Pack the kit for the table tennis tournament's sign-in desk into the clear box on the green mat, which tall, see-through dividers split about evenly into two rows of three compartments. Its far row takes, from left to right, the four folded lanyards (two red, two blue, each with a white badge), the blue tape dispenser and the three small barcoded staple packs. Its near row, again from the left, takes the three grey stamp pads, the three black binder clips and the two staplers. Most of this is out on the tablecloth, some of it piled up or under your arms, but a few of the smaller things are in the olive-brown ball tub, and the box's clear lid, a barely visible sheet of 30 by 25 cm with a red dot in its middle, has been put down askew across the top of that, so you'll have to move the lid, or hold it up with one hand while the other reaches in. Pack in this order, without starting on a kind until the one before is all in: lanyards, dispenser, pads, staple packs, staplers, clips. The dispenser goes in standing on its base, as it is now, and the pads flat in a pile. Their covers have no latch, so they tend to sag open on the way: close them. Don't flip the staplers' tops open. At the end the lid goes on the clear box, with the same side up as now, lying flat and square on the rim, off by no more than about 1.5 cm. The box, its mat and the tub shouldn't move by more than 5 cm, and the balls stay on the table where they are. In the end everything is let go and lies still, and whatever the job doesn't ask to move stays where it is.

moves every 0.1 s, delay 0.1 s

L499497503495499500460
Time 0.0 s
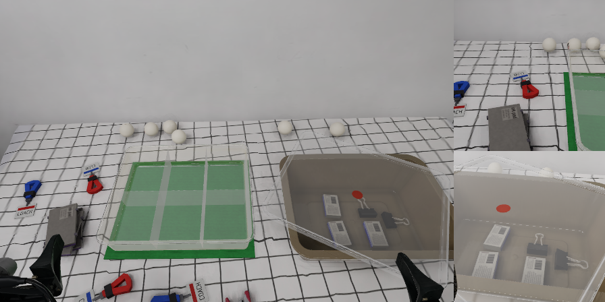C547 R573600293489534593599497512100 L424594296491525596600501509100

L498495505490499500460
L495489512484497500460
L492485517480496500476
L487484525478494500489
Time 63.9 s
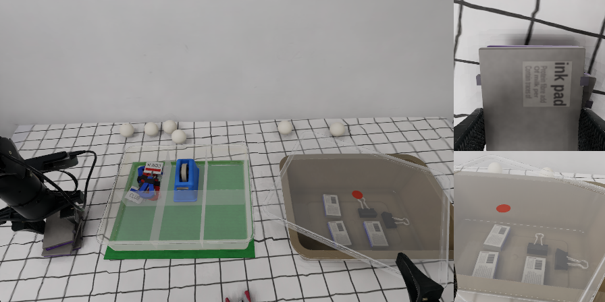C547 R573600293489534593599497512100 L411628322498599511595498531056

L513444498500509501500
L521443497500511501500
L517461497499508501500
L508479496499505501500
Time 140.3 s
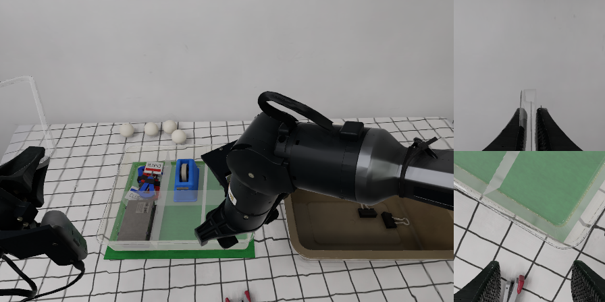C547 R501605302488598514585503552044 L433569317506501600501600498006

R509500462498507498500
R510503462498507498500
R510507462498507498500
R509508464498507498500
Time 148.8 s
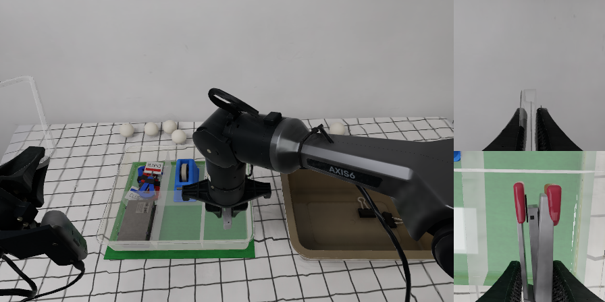C547 R497619321498599511600501503018 L433569317506501600501600498006

R499537502
R500537502
R500532502
R501528502
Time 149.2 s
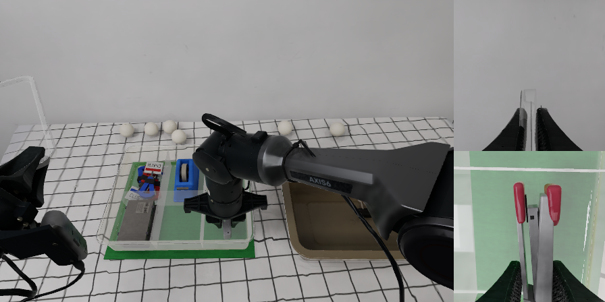C547 R496629321499600509600501504018 L433569317506501600501600498006

R502519502500501499517
R502512502500501499517
R503499502500501499509
R503488502
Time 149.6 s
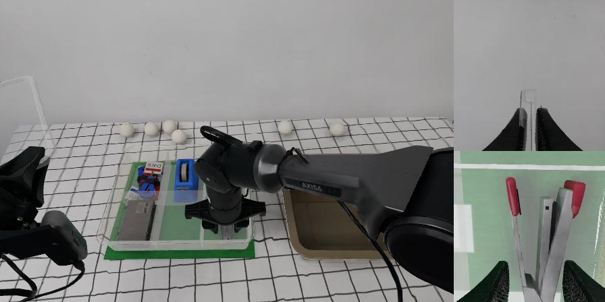C547 R496632321499600509600501503034 L433569317506501600501600498006

R503471501501500500500
R503456501
R511456491501494500511
R518463480500488499510
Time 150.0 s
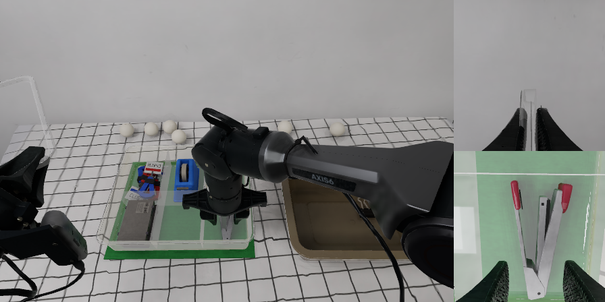C547 R496620322497599511600502504039 L433569317506501600501600498006

R524479469499483498505
R527493464498481497500
R524501468498483497500
R522503468499483498500
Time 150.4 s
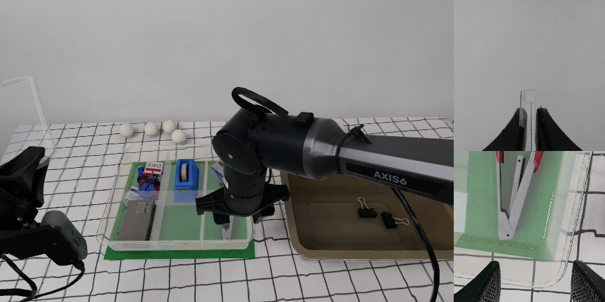C547 R505613312499600508598500522043 L433569317506501600501600498006

R521503468500482500500
R519503470500483500500
R519504470500483500500
R521505468500482500500
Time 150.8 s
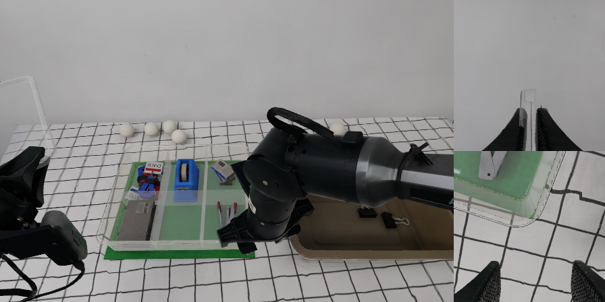C547 R512612302498600507592499539043 L433569317506501600501600498006

R519505470500484500500
R520505469500483500500
R521505468500482501500
R520505471500483501500
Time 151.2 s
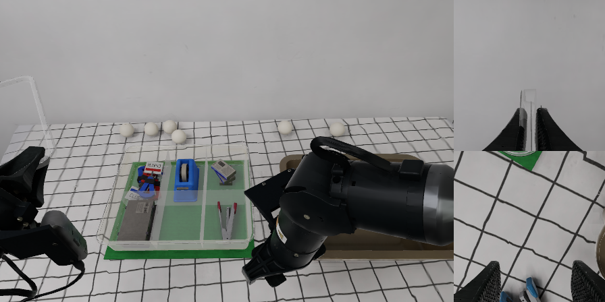C547 R520612291496600506583500556043 L433569317506501600501600498006

R520506470500483500500
R522506467501482500500
R520507470501484500500
R519509472500484501500
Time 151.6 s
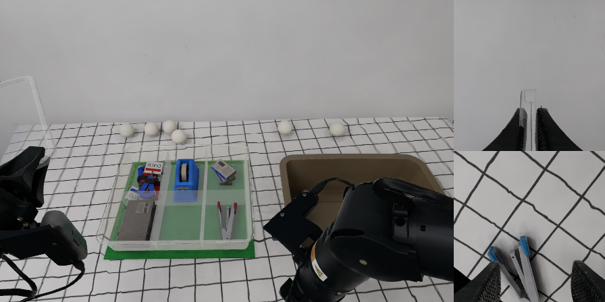C547 R527613281495600506571500570043 L433569317506501600501600498006

R517510475500485501500
R515511477500487501500
R513510480500489500500
R508508487500493500500
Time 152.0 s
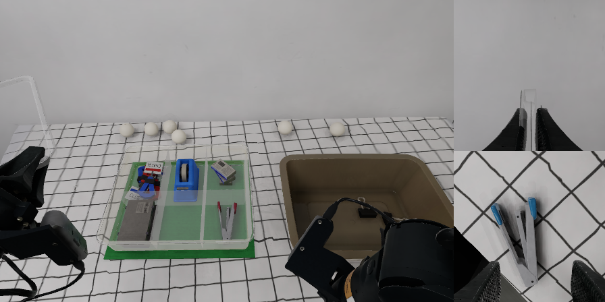C547 R532615273493600505561500580043 L433569317506501600501600498006

R505509491501494500500
R503511493501494501500
R503512493501494501500
R504511494501494500500
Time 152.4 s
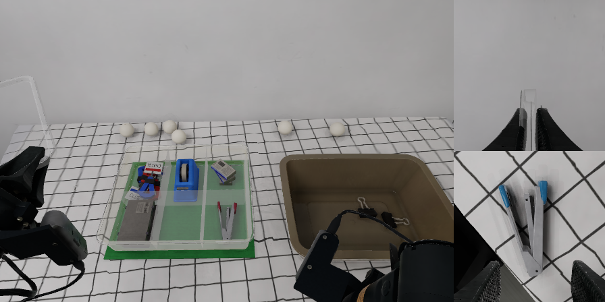C547 R534617270493600505556500583043 L433569317506501600501600498006

R504510495500494500500
R504510495500494500500
R503511495500495500500
R502509496500496500500
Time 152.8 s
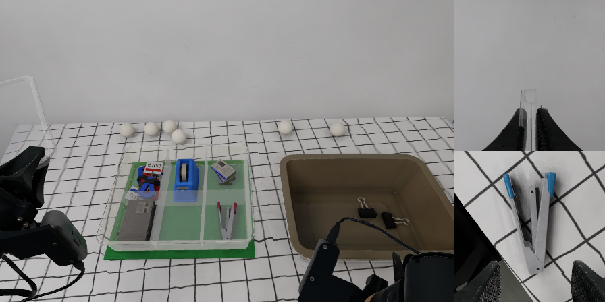C547 R535619269493600504551500586043 L433569317506501600501600498006

R501506497
R501505498
R501504499
R501504499
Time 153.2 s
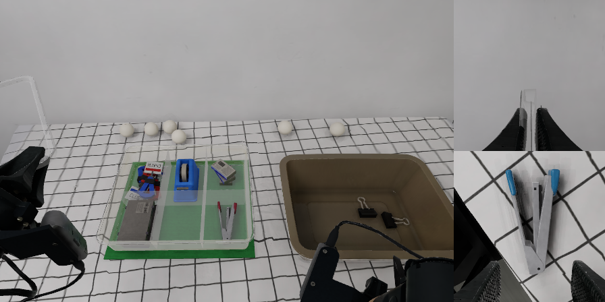C547 R535620269492600504550500587043 L433569317506501600501600498006

R500504499
R500503499
R500502499
R501502499
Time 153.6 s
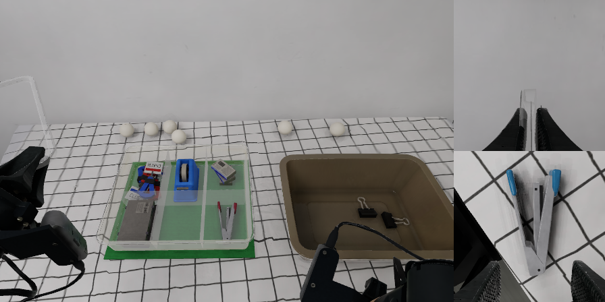C547 R535620269492600505549500587043 L433569317506501600501600498006

hold
hold
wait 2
R496508503
R492516505500499500500
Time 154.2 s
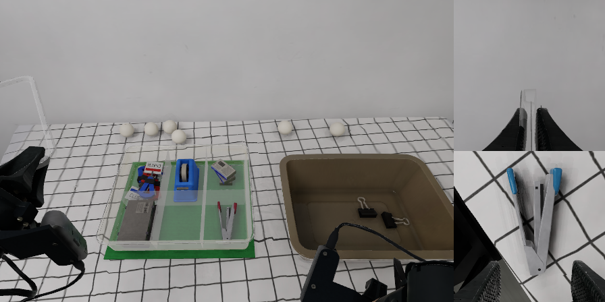C547 R535621268492600504549500587043 L433569317506501600501600498006

R491524506500498500500
R493528505501497501500
R496527504
R498524503
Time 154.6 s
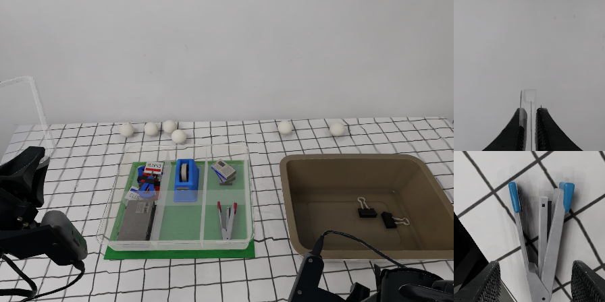C547 R533630269492600504547501588043 L433569317506501600501600498006

R499518503
R500513503
R500507503500500500495
R500503503500500500495
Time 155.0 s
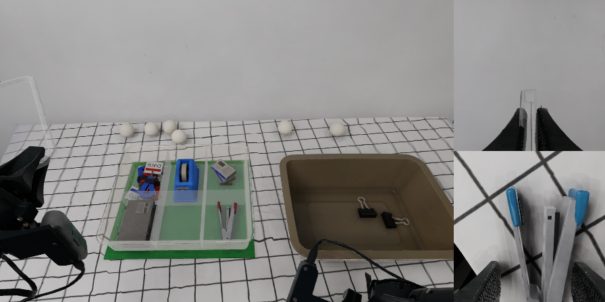C547 R532635269491600504546501589042 L433569317506501600501600498006

R501501503500501499490
R501500502500501500490
R501500502500501500490
R500500502500501500490
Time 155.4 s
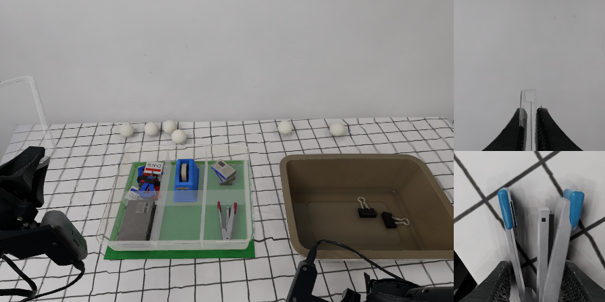C547 R533635270492600504546501589029 L433569317506501600501600498006

R500500501501500500490
R500500501500500500490
R500500501500500500490
R500500501500500500490
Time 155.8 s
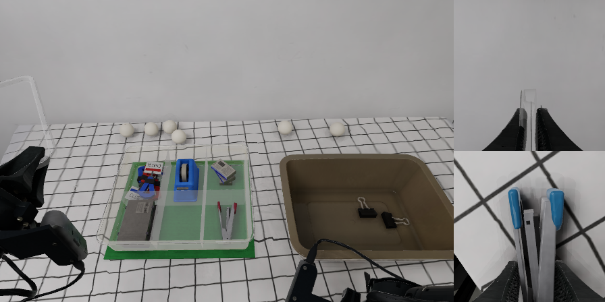C547 R532635270491600504546500589019 L433569317506501600501600498006

R500500500500500500490
R500500500500500500491
R500500500500500500495
R501500500500500500495
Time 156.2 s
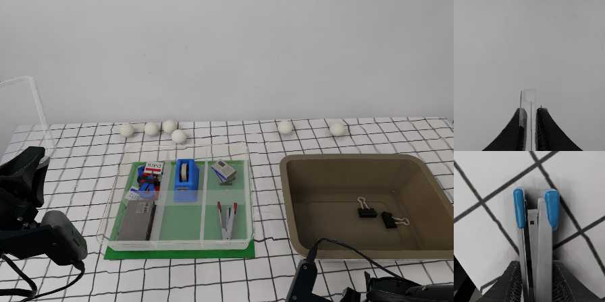C547 R532635270491600504546500589018 L433569317506501600501600498006

R500494500500500500495
R500487500500500500505
R500475501500505499500
R498464502500510500500
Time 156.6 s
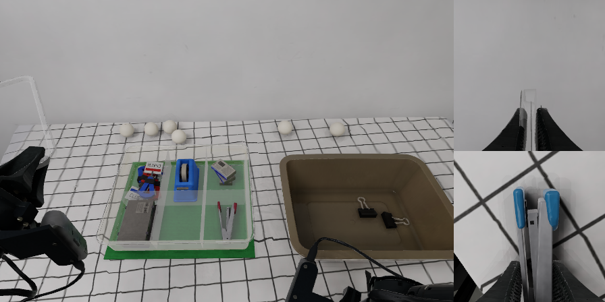C547 R533633270492600504546500589018 L433569317506501600501600498006

R494456508500515500500
R491453513499519500500
R492467510499514500500
R497482505500508500500
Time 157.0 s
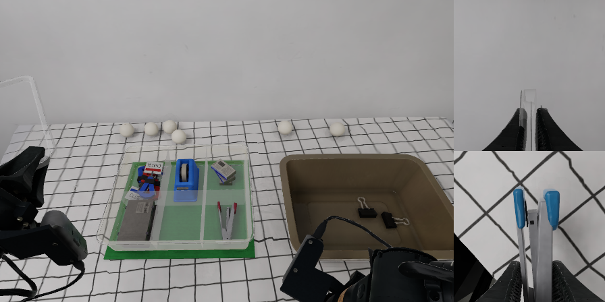C547 R530620274494600505561500580018 L433569317506502600501600498006

R500492501500503501500
R499495500
R499495500
R499495500
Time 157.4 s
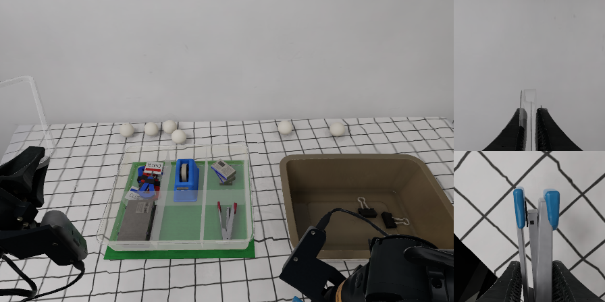C547 R530619274494600505562500578018 L433569317506502600501600498006

R499496500
R499497500
R499498500
hold
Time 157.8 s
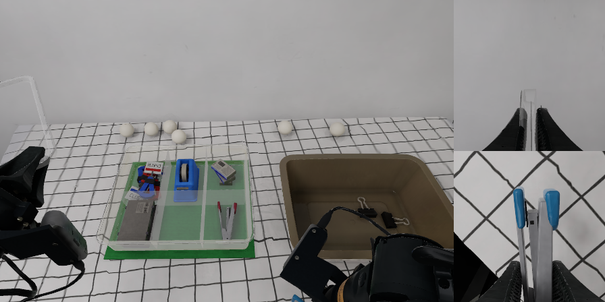C547 R530618274493600506562500578018 L433569317506502600501600498006

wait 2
R495491507500505500500
R490482514500510500500
R484482524500515499500
R481488530499517498500
